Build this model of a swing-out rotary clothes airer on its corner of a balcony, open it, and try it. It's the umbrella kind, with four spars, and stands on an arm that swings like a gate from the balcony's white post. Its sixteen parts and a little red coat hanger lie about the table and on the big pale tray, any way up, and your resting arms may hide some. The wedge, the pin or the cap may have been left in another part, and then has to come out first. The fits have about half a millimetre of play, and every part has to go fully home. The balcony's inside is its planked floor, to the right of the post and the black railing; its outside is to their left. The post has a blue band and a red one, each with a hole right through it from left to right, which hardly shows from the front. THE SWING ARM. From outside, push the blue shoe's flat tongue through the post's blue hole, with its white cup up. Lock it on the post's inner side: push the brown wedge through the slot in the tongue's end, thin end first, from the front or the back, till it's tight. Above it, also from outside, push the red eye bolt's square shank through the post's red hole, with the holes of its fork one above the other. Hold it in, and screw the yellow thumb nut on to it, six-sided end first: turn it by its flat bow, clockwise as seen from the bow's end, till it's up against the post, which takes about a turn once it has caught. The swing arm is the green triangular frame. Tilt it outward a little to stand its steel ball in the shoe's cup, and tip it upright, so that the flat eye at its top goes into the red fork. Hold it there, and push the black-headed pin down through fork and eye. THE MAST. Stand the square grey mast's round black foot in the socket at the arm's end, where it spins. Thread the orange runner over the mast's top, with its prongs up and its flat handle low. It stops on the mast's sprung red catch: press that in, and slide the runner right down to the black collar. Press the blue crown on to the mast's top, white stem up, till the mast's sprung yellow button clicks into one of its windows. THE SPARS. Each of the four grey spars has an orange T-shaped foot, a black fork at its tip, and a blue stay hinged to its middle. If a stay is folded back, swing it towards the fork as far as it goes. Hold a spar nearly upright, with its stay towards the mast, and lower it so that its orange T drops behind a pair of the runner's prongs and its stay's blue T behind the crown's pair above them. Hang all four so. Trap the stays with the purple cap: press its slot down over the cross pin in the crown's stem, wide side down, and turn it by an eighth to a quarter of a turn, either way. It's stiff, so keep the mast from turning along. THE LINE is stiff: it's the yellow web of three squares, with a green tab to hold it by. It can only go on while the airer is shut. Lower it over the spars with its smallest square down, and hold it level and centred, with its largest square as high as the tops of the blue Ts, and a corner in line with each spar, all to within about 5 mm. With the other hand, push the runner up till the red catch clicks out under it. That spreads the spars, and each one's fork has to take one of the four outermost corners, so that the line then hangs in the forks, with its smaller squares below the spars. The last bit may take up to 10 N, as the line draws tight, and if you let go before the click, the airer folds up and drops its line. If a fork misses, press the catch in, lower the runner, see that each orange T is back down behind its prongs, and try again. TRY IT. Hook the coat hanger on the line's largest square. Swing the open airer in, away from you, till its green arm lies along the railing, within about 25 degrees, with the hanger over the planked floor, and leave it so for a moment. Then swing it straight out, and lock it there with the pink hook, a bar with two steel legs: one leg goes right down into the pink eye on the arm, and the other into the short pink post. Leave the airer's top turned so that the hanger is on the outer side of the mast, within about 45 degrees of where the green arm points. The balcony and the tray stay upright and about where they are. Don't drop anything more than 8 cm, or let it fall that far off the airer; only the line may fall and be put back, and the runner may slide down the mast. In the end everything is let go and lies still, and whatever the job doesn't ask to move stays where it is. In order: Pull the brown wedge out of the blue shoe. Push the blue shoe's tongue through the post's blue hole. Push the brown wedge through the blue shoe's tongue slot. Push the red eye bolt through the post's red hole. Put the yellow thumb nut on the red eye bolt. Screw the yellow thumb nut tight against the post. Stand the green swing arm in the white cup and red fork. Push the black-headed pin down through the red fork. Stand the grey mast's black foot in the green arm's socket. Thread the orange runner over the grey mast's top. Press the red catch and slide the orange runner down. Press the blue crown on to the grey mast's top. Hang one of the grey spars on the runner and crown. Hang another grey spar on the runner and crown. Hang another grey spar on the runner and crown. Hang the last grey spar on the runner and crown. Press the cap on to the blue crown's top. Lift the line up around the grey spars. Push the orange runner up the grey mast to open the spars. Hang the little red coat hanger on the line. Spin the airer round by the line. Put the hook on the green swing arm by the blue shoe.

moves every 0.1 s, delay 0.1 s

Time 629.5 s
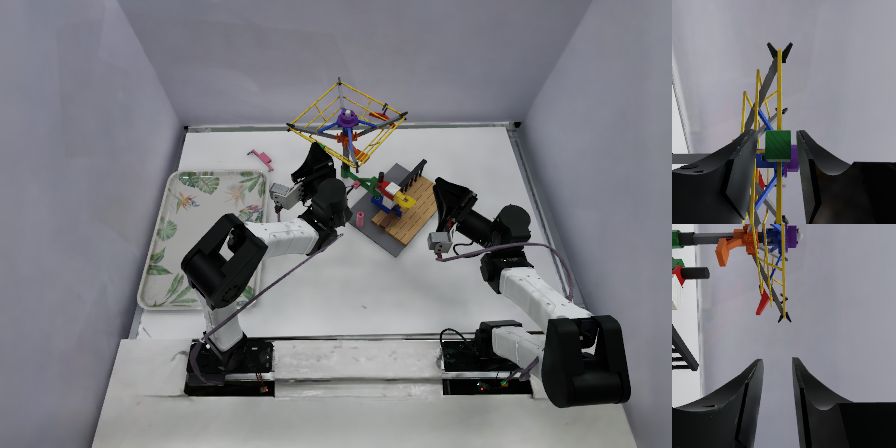C560 R559681383422500563498400497024 L486679408450500587500400500033

L489493486502500499500
L484491480
L480490476503500498500
R495499499500502500500 L469490483500499501500
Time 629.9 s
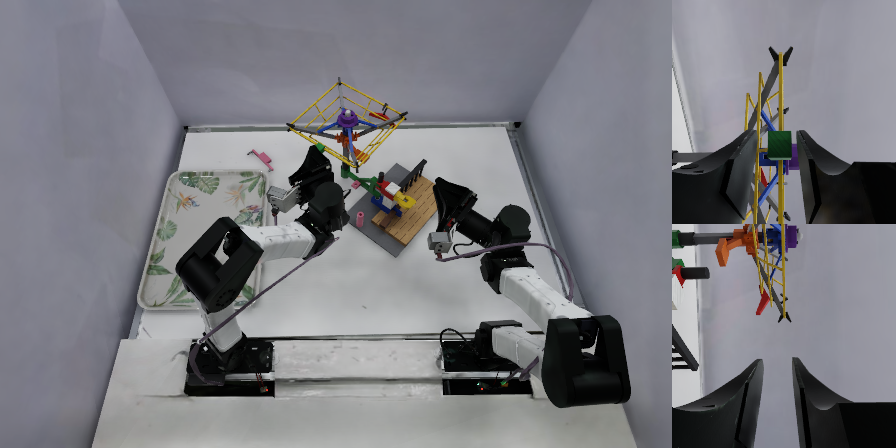C560 R559681383422500563498400497024 L485678405451500587500400500033

R490498497500504500500 L460492489497497506500
R490497497501504500500 L463496496496497507500
R487497497501506500500 L460504507492497512500
R488500499500508500500 L461513516487497516500
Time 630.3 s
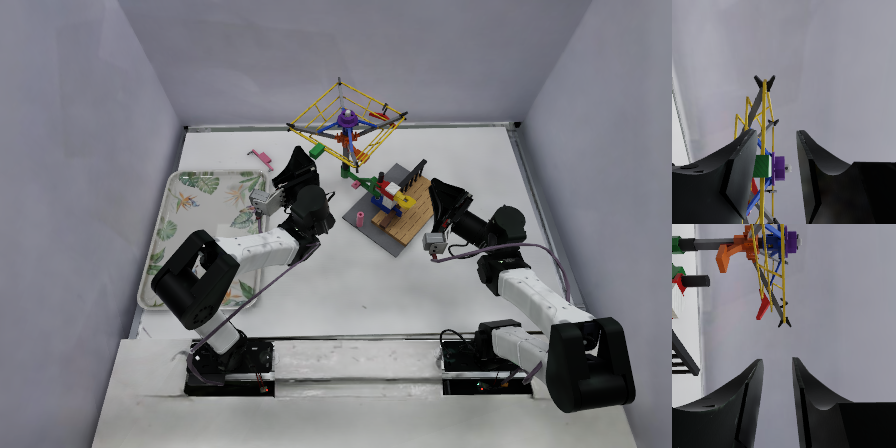C560 R556680383423500564498400497024 L476673402449499586501400499033

R489502500500508499500 L466517517486498517500
R489501499500509499500 L465516520485499517500
R491499500501511499500 L467512522485500516500
R491497499502510500500 L468508522486500514500
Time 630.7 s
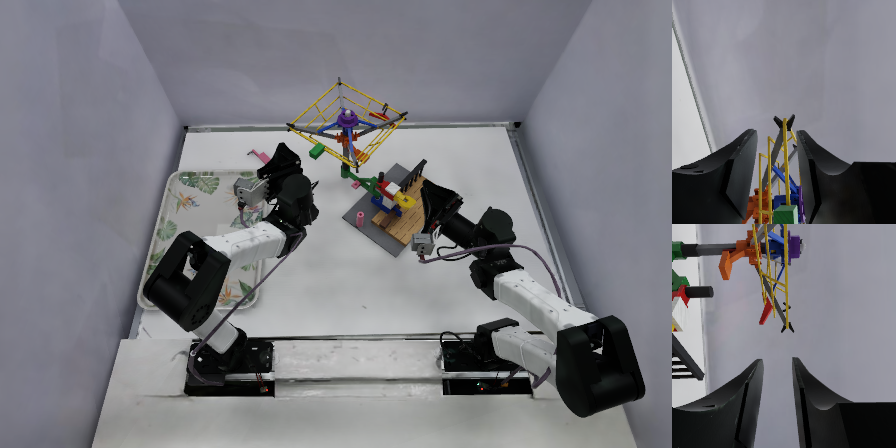C560 R551681382426501567498400499024 L465678407447502584514402512033

R491496499502510500500 L465505523486499513500
R492496500502512500500 L465505523485500512500
R491495500502511500500 L466507522484500512500
R489495500502511500500 L463510523483500511500
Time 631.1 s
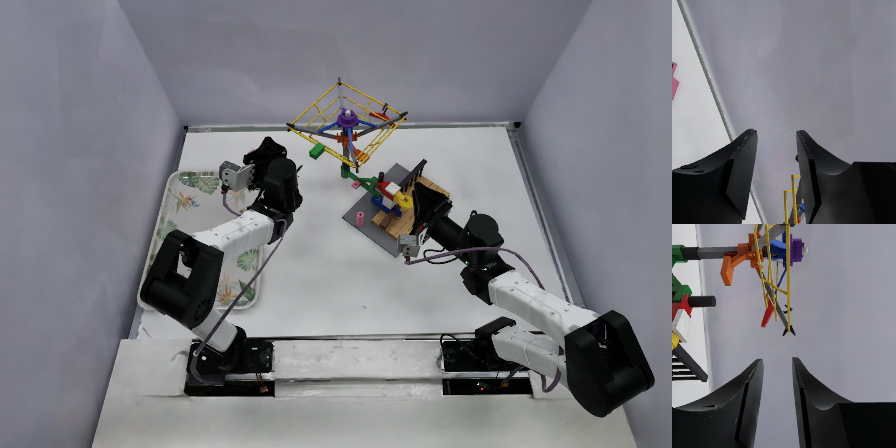C560 R545682380430502572498400500024 L454680414445507583524406525033

R490494502503512500500 L464515524481500511500
R490491502503512500500 L467518523481500510500
R488484502505512501500 L466524524479501509506
R487476503507513503500 L466527524477501508506
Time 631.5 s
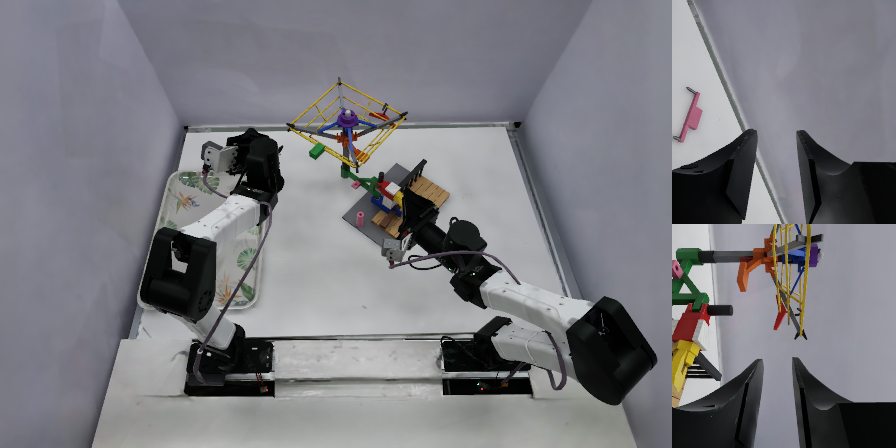C560 R540686379435506576495400504024 L444681421443515581531413538034

R487472504508512504500 L468525521479501506505
R484468504509513505500 L468527523478501506500
R483465503509514506500 L469531523477502505500
R484465503509512507500 L473528520480502505500
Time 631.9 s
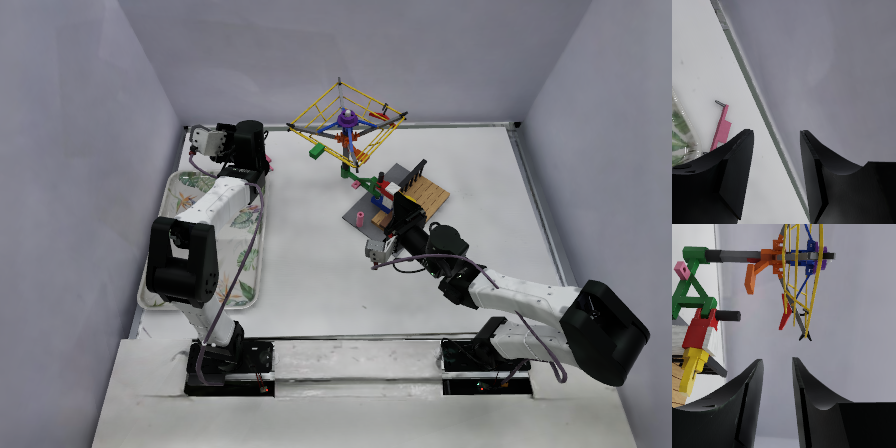C560 R535687378442509581492400505024 L435686429443527578535423553039

R481466502508514507500 L473531520478503504505
R480469502508516507500 L475533521477504504505
R483470502507514507500 L481525518481503504500
R480471501507516507500 L482530518480504504500
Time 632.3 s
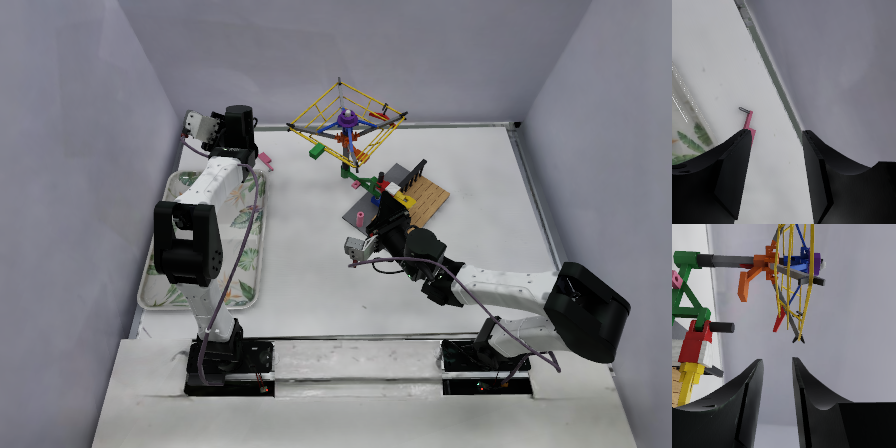C560 R527686377449508586491400504024 L428693436445541573538435565043

R479471502507519508500 L485535517477506505500
R467471502507521508500 L487533521478507505500
R462474502506523507500 L487535519479507506500
R468476506505526507500 L490535511480507506500
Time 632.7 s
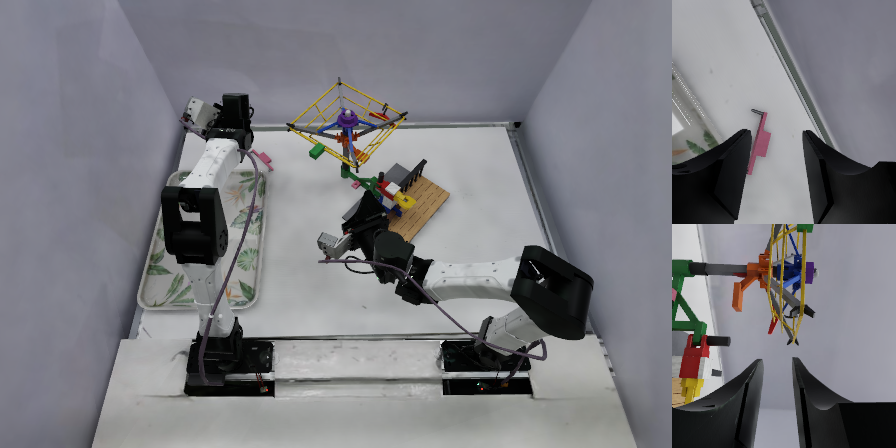C560 R517684377461506592492400503024 L426701444448552568544448573043

R472476508505528507500 L492531509482507507500
R478479513504528507500 L495525509485507506500
R482482516503527505500 L496521508487507506500
R488486520502525503500 L495520505489506506500
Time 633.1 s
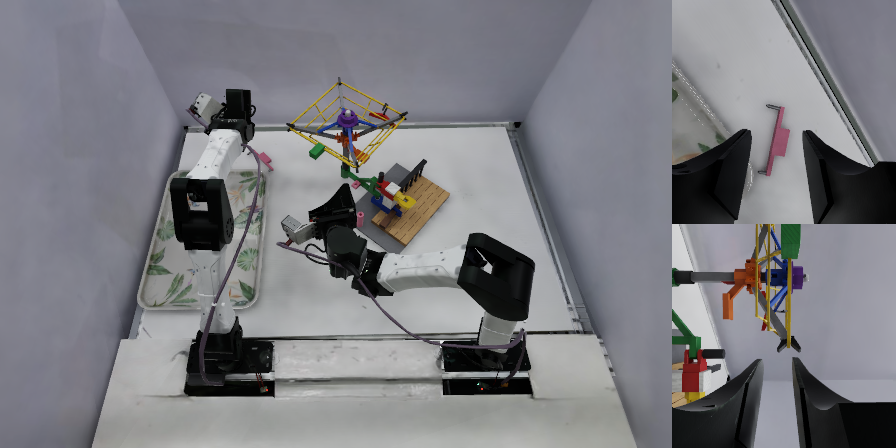C560 R505681381483501599496400501024 L427709447452561563552462576043

R492488521502523502500 L494519502491504505500
R497491519501519500500 L493516501493502505500
R502493518500515499500 L491511501496501504500
R505494516500512499500 L491506502498500503500
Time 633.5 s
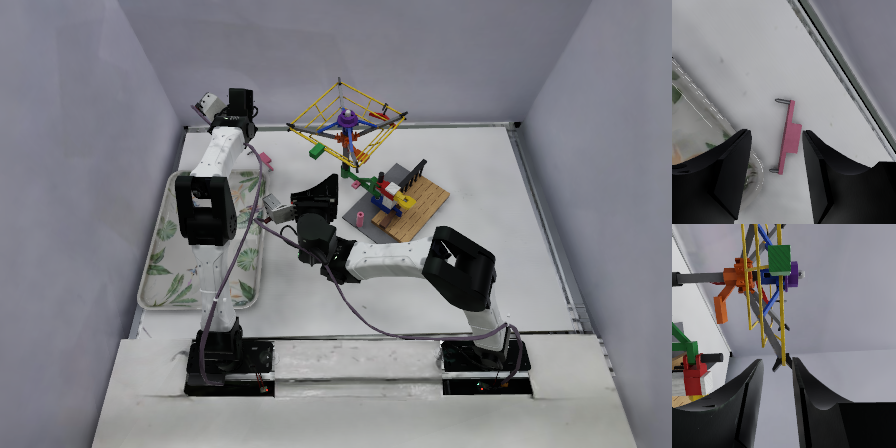C560 R500680387502500600498400500024 L428714447454565560557471577043

R504493514500510499500 L490503502
R501493512500508500500 L490502503
R500495510500506499500 L490502503
R500495509500506499500 L490501504501498502500
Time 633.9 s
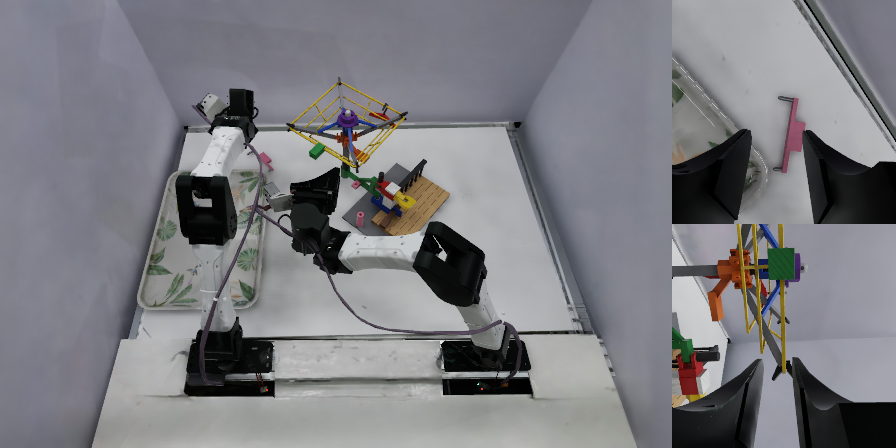C560 R501680391511500599497400500024 L428715447454566559558472576043

R500495509501505500500 L491501504
R500494510501506500500 L492501503
R500493507501504500500 L493499503
R500492504501503501500 L495497502
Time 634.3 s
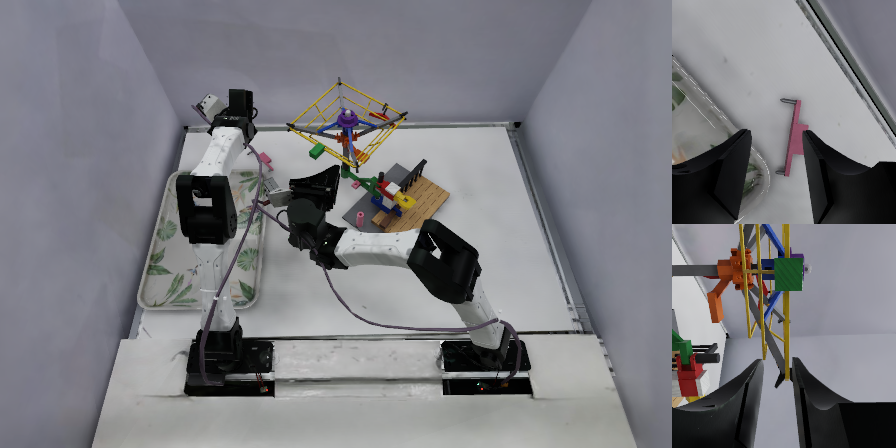C560 R501681394515500599496400501024 L427716447454567558558473577043

R500491502 L498497502
R499491501 L499497502
R499491501
R499491501
